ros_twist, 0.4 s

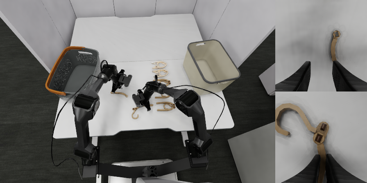R 301 1 23, -13 32 -94, 94 34 -2, 9. L 417 120 111, 12 -19 -97, -89 42 -19, 32. Camera -117 46 993, 48 -3 -88, -6 -100 0

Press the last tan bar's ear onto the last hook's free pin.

right_twist: {linear: {x: 0.001, y: 0.001, z: -0.003}, angular: {x: 0.01, y: -0.01, z: 0.00}}
right_gripper: {position: 0.024}
left_twist: {linear: {x: 0.000, y: 0.000, z: 0.000}, angular: {x: 0.00, y: 0.00, z: 0.00}}
left_gripper: {position: 0.032}
